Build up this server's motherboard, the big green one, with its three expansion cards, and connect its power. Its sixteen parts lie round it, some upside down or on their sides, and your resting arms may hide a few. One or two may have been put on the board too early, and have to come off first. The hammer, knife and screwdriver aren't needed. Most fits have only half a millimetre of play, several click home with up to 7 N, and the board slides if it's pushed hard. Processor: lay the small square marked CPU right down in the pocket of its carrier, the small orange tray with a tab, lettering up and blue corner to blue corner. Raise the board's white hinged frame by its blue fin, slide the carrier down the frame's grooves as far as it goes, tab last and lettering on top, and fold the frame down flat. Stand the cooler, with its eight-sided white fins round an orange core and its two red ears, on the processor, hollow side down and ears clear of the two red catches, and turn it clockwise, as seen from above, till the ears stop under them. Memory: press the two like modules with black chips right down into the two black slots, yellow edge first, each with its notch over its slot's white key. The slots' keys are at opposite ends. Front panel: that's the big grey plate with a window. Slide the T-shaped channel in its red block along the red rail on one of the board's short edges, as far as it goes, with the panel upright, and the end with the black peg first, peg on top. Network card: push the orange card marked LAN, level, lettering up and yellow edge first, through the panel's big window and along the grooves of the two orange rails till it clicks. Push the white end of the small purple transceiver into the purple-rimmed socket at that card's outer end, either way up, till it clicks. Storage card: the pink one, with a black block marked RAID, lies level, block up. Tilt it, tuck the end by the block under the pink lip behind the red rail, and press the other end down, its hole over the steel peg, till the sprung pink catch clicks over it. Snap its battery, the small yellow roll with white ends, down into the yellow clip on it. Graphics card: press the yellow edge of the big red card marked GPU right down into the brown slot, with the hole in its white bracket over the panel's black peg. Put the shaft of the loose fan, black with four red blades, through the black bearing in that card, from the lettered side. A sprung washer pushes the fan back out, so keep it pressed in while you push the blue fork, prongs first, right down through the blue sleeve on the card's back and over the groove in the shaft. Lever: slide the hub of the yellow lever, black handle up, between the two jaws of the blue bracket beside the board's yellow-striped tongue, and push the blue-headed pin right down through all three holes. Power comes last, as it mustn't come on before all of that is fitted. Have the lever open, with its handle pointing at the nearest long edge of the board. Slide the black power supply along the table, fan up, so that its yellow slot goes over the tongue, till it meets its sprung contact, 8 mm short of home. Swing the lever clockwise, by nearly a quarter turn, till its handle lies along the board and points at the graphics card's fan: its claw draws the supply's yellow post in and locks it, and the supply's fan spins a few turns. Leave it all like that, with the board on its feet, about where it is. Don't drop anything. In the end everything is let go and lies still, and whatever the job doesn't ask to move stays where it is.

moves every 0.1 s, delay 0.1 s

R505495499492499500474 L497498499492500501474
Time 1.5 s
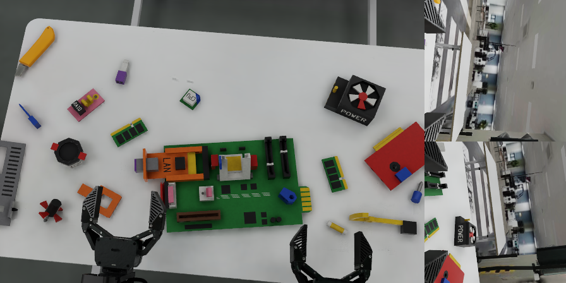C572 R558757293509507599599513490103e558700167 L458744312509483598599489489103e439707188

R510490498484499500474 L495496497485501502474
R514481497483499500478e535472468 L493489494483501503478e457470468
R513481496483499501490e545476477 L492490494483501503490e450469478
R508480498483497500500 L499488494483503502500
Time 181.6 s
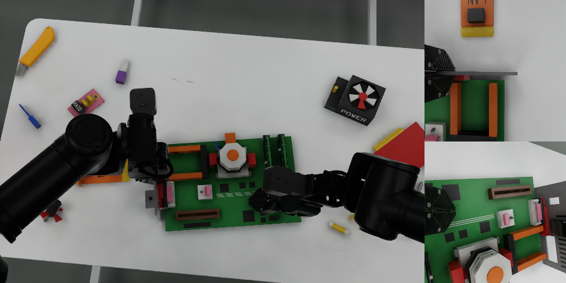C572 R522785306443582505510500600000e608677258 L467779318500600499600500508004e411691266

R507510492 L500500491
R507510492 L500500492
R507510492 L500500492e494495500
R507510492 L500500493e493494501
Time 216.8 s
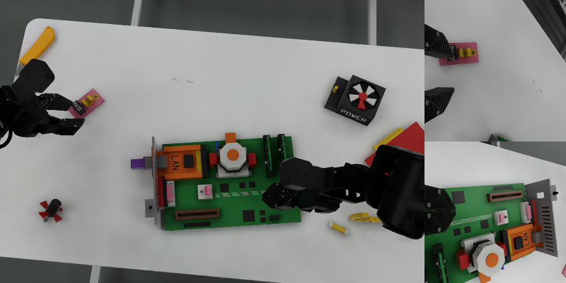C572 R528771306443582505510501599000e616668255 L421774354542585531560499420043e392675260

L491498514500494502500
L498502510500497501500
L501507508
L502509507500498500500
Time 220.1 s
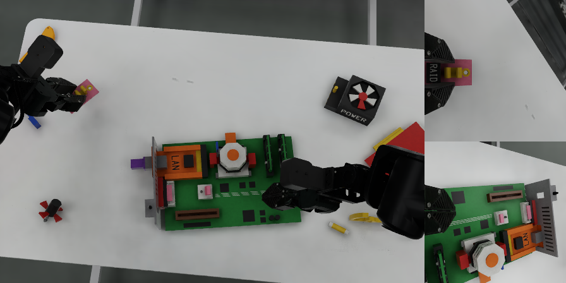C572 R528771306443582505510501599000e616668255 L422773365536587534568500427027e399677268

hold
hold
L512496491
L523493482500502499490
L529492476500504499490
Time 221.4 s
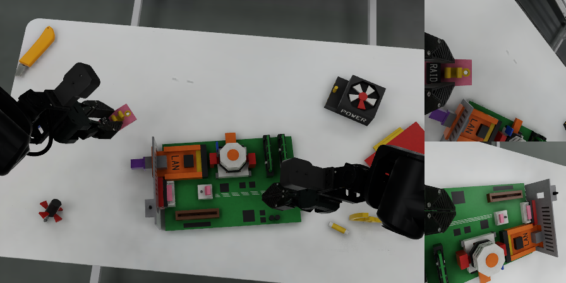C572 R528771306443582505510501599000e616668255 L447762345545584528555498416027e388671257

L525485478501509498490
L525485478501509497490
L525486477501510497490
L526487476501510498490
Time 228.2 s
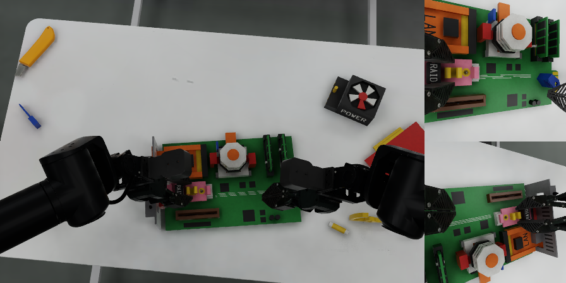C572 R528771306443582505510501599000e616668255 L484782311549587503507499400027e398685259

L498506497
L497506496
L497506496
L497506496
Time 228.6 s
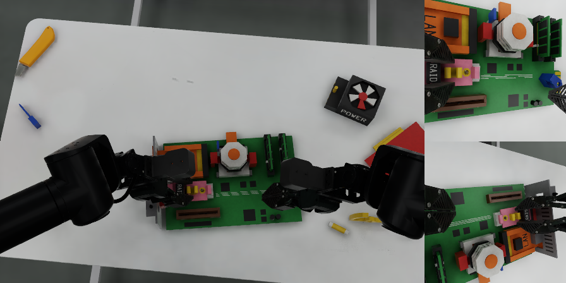C572 R528771306443582505510501599000e617668255 L485782312548588503507499400027e399685259

L497506496
L497506496
L497506496
L497506496
R507501497502493497500 L498503498500500500490
R515502494504486494500 L499501500
R519501494505484493540 L499501500500500500514
R520501494505484492540 L499501499500500500509
R519501493505484492540 L493490499500500500507
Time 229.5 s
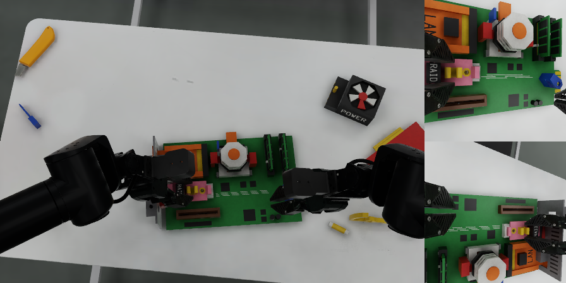C572 R533772303450586499491496599016e617665255 L485782311548588503507499400032e398685259

R519501493504484493536 L488478500
R519501493504485493524 L484468502
R519501495504487493515 L484465503
R512500496503491496505 L489473503
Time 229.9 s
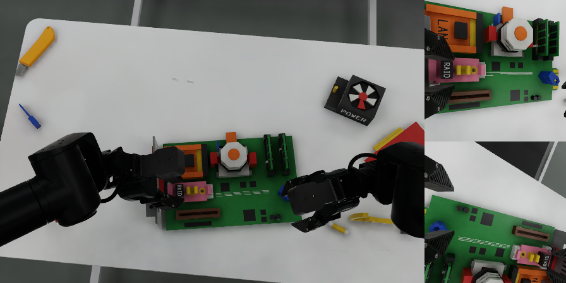C572 R541773300460591495468492594058e618662256 L479774310547588502507499400035e394680258

R513500495503489495500 L496487503
R517501493504486493500 L501496501
R518501494504484493500 L501498502
R519501493504484493500 L501498502
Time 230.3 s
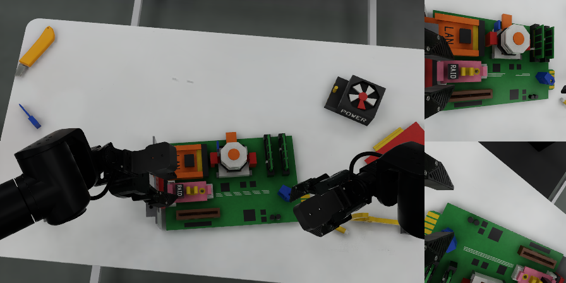C572 R546773297469595493450490586061e619659256 L477770311547588503507499400035e391677257

R520501494505485492500e504497496 L501498502
R520501492504484492500e504497495 L501498501
R517501492504484493500
R518502492504484493500
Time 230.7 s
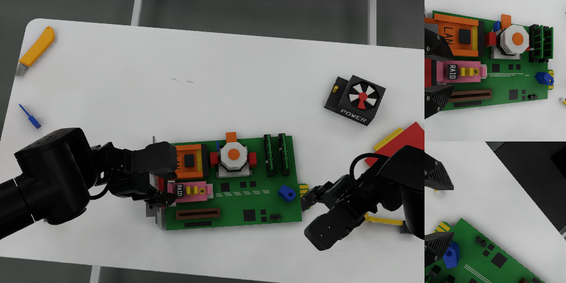C572 R554774294481598493430492571061e620658255 L477769311548588503507499400035e391677257

R519501492504484493500
R520501493504484493500
R519501493504485493500
R518502493504485493500
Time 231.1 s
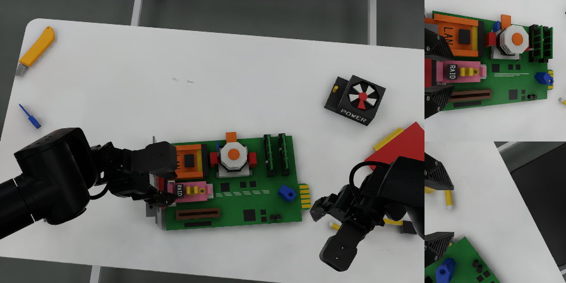C572 R562774291493600496415496553061e621655255 L477769311548588503507499400035e391677257

R511501495502491496500
R505506498501496498500
R503510500
R502512499501499499500
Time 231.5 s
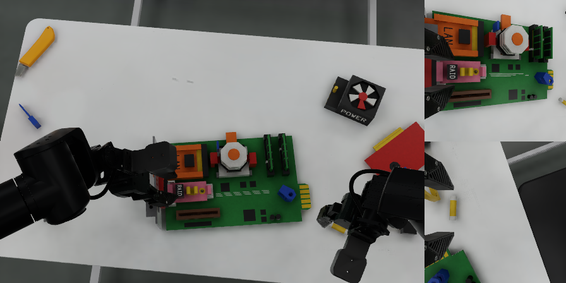C572 R566776290498600499409499542061e622655255 L477769311548588503507499400035e391677257

R503510499
R502509499500499499500
R502509499
R501509499500498500500
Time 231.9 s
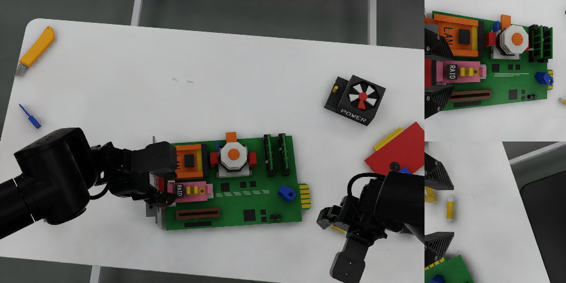C572 R566779290500600500409500541061e621656256 L477769311548588503507499400035e391677257

R502508499
R502506499
R501503499
hold
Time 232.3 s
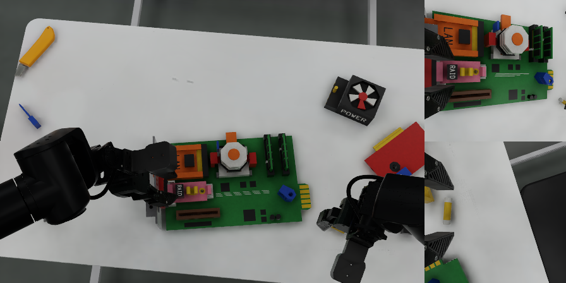C572 R567782289500600500408500540061e620657256 L477769311548588503507499400035e391677257

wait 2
R499511501500503499500
R499521501500505499500
R499520499500504500500
R501513499
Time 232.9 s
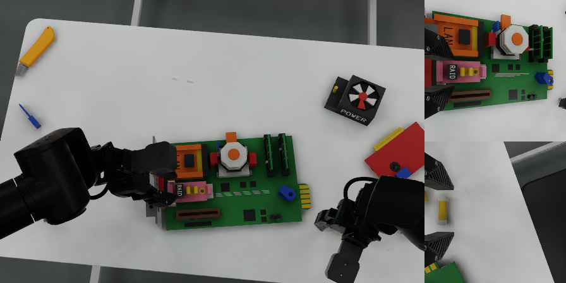C572 R567787289500600500410501543061e618660257 L477769311548588503507499400035e391677257

R500505500
hold
R500500501500500500473
R500500501500500500473
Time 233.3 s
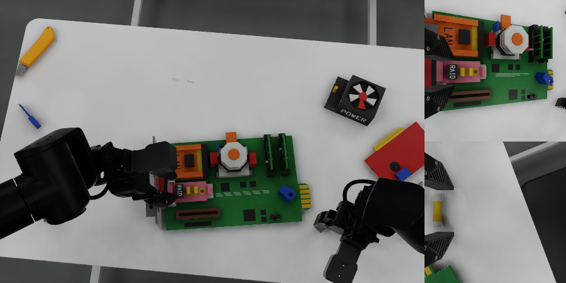C572 R567789289500600500410500544058e617661258 L477769311548588503507499400035e391677257

R500500501500500500479
R500500501500500500490
R500500501500500500490
R500500500500500500490
R500489500
R500477500
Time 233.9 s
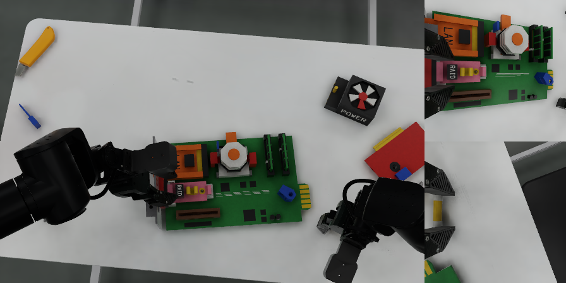C572 R567789289500600500410501544045e618661257 L477769311548588503507499400035e391677257

R500466502
R499460503
R498474503
R499490503e505499494
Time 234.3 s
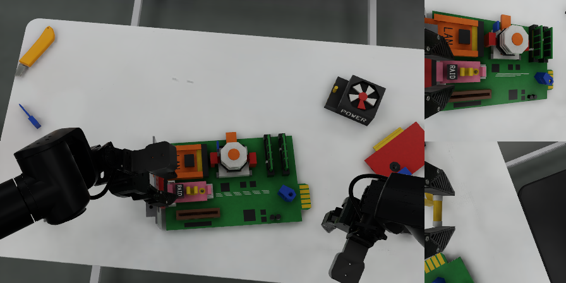C572 R567777289501600499410501544045e621656254 L477769311548588503507499400035e391677257

R500498501e502503496
hold
hold
hold
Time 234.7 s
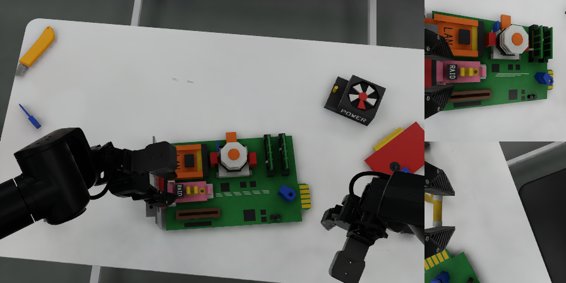C572 R566775290500600500410500544045e622656253 L477769311548588503507499400035e391677257

hold
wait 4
R486498504498505503490 L496487501
R471497507496510507490 L493475501
R468496510497509507490 L492473504
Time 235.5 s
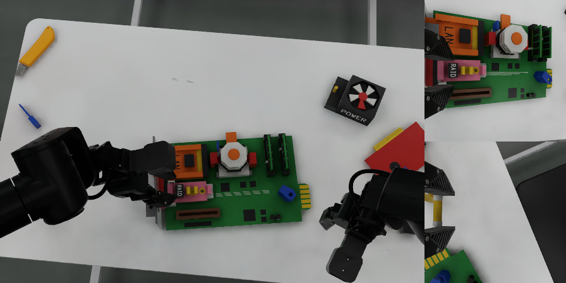C572 R563775290497600497413499549045e622656254 L476766310548588502507499400035e390675256

R469496509497508506490 L486481503
R466495509496509507490 L478487502
R464494510496509507490 L474490503
R465494511496509507490 L485494502
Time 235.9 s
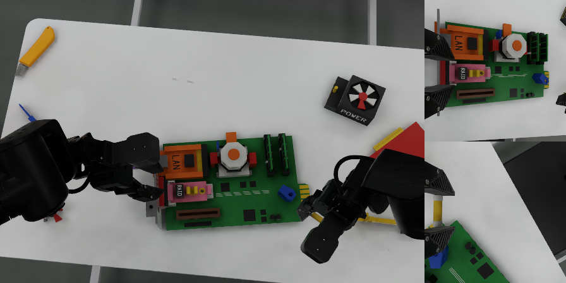C572 R551773293487599492420494560045e617659258 L470759312548588503507499400035e386670254

R464493511496509507490e489513507 L495499501
R464493511496510507490e488514506
R477496505498506504490
R477496506498506504490
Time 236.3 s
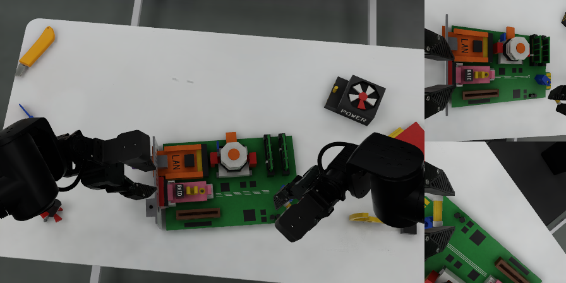C572 R538770297477597489429491570045e613663262 L467758312548588503507500400035e384668253

R468494508496508506490
R461493511496509507490
R477496507498506504490
R477496506498506505490
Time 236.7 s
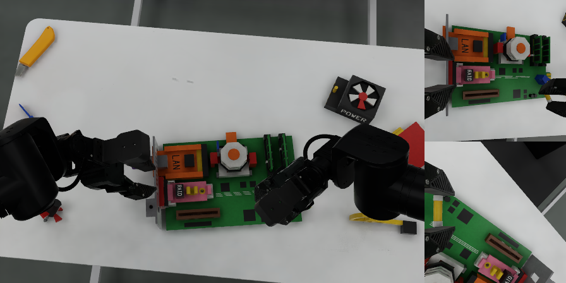C572 R526768300469594487438490578045e608666264 L467758312548588503507500400035e384668253

R469495508496509506490
R463493510496510507490
R463494510496510507490
R464495510495510508490
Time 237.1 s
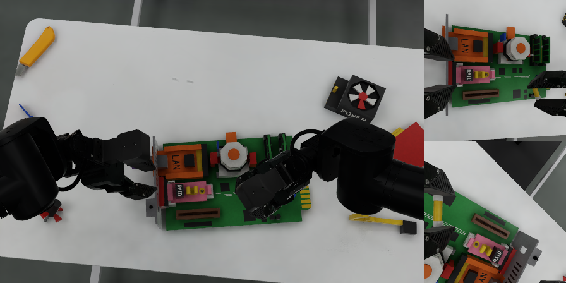C572 R515766304460591487449490585045e604669266 L467758312548588503507500400035e384668253

R467496508496509507490e486517500
R468498509496511507490e486519498
R464498508494513509490
R473499506496509507490
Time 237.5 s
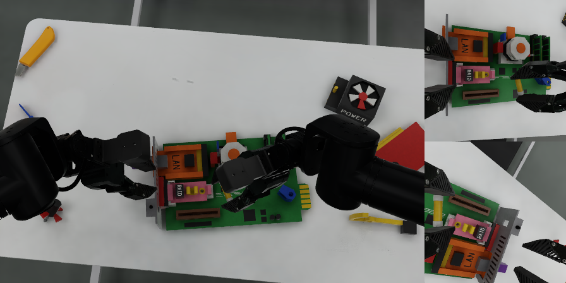C572 R501764307448585488463491593045e598675267 L467758312548588503507500400035e384668253

R475501506496510507490
R472503507494512508490
R480503504495508506490
R484507504496509506490
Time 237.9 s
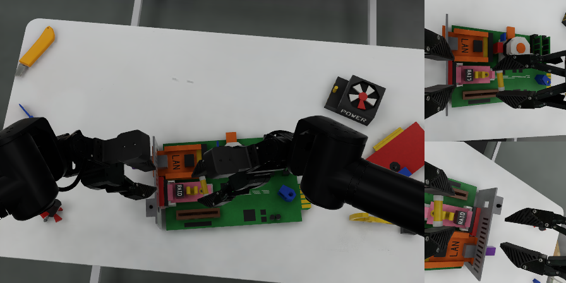C572 R491765310438578490478495597045e593681266 L467758312548588503507500400035e384668253

R484509505495511508490
R486508501495509506490
R493510501498505503490
R495510500
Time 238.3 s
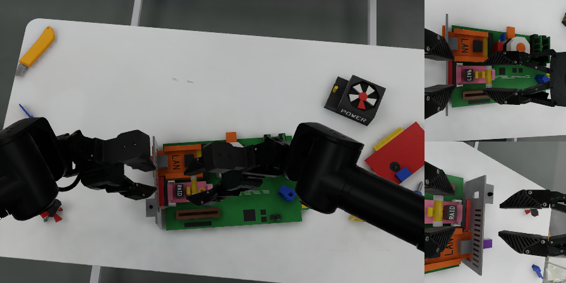C572 R486768312431572494490499600045e590685264 L467758312548588503507500400035e384668253

R497511499499502501490
R497508500
R497508499
R497507500500501501490
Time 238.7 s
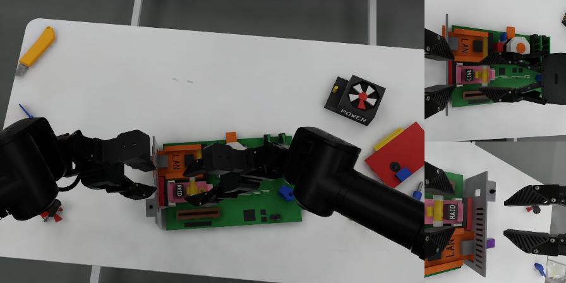C572 R486772312430572495492500600045e589688263 L467758312548588503507500400035e384668253

R497508500
R498507499499501501490
R498503499
R498501499
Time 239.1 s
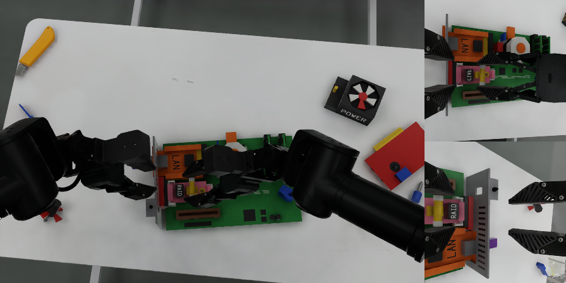C572 R485774312430571495494500600045e587689262 L467758312548588503507500400035e384668253

R497499500
R498499500
R498499500
R498499500
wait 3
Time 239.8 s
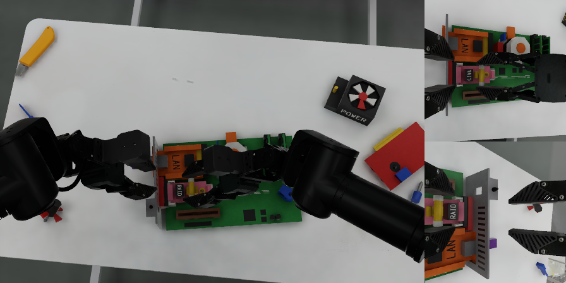C572 R485774312429571495494500600045e587689262 L467758312548588503507500400035e384668253

hold
R500502500
R501503501
R501506500
R501508500
R501510499
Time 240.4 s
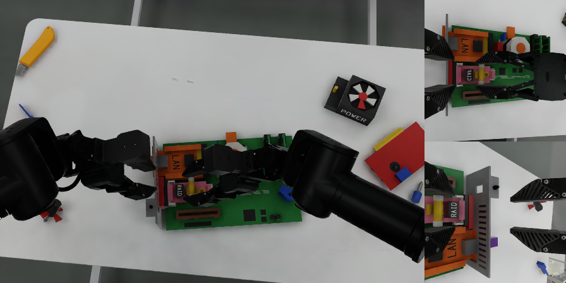C572 R485775313429570496494500600045e586689262 L467758312548588503507500400036e384668253

R501510498
R501510497
R501509498
R502510497
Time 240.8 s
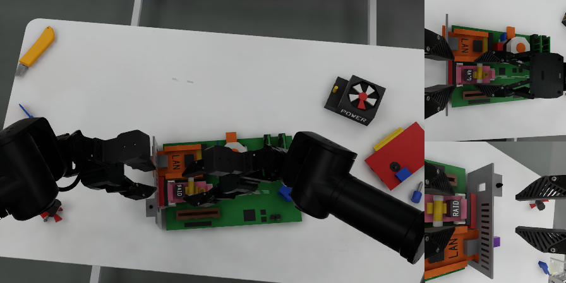C572 R485778313429570496494500600045e585690262 L467758312548588503507500400036e384668253

R503510496
R503509495499499498490
R503508496
R503506497
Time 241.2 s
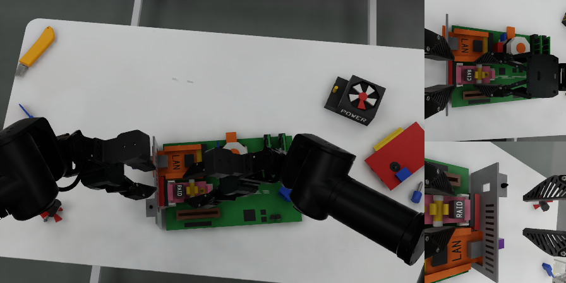C572 R485780313429570495494500600045e584691262 L467758312548588503507500400036e384668253

R503506497
R503506497
R503506497
R503506497
R504506497
R504506497
R504506497
R502503498
R500500500500500500490
R500500500500500500514
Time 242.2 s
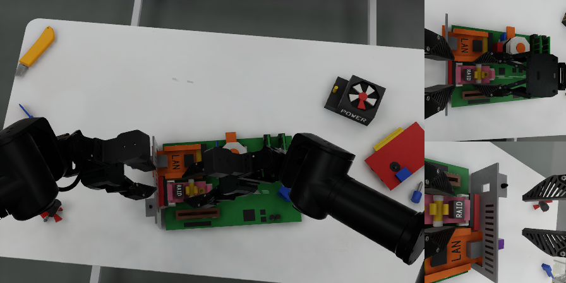C572 R485780313429570495494500600045e583691262 L467758312548588503507500400036e384668253

R501501500500500500508
R501501499500500500505
hold
hold
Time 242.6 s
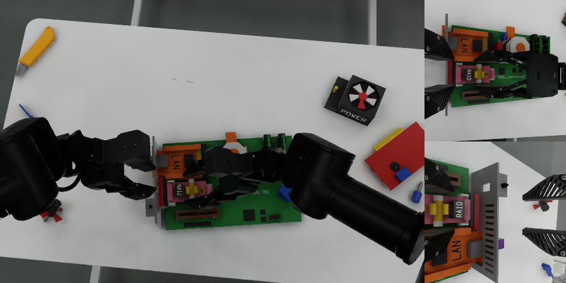C572 R485780313429570495494500600052e583691262 L467758312548588503507500400036e384668253

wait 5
R500500499
R500500498
R500501498500500500482
R500501499500500500482
R501501500500500500486
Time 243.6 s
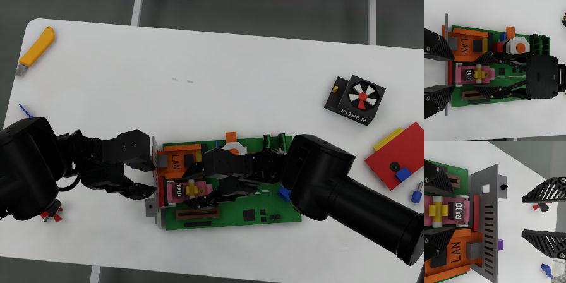C572 R485780312429570495494500600047e584691261 L467758312548588503507500400036e384668253

R501501499500500500490
R500501499500500500490
R500501499500500499490
hold
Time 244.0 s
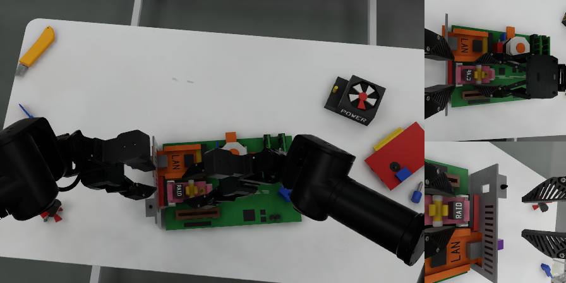C572 R485780312429570496494500600045e584691261 L467758312548588503507500400036e384668253

hold
hold
hold
R501500500500500500514
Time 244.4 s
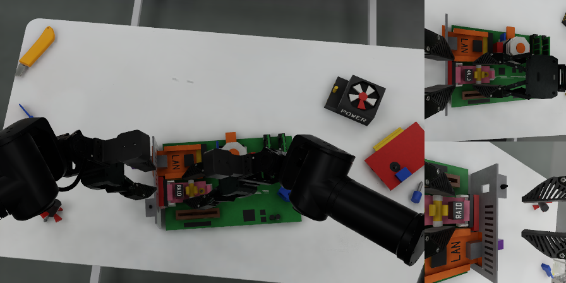C572 R485780312429570496494500600045e584691261 L467758312548588503507500400036e384668253

R501500500500500500508
R500500500500500500505
hold
hold
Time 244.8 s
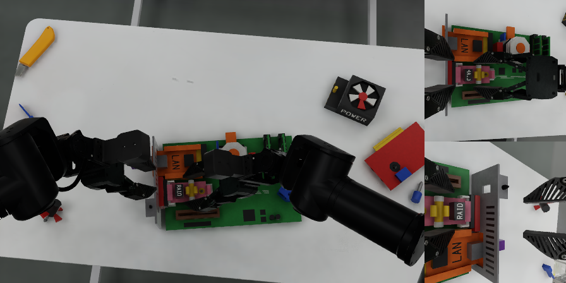C572 R485780312429570496494500600052e584691261 L467758312548588503507500400036e384668253

hold
R512487501
R525475502
R536466504500501497500
R537463503500501493500
